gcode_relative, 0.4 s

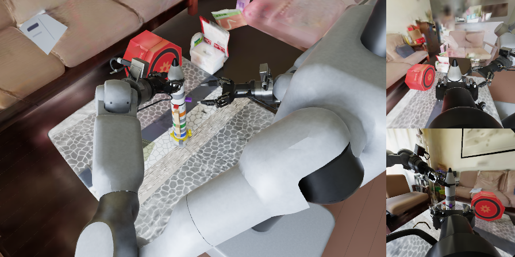R 388 -60 332, 84 47 -26, 49 -87 -1, 84. L 462 -17 397, 11 -88 -47, -99 -12 -1, 56. Camera 28 449 992, 36 -46 -82, -79 -62 0

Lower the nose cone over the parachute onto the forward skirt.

T1 G91 G1 X0.0 Y0.0 Z0.0 A0.0 B0.0 C0.0 S83.5
T2 G91 G1 X0.0 Y-0.6 Z-7.2 A0.0 B0.0 C0.0 S14.4
